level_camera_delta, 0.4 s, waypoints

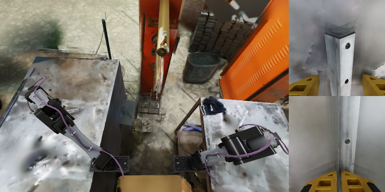R 522 891 151, -4 100 -1, 98 3 -18, 1. L -542 903 383, 3 100 0, -18 1 98, 46. Camera 921, 1 87 49, 100 -1 0

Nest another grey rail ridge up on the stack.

R500491500500500499499 L501493500499501501501
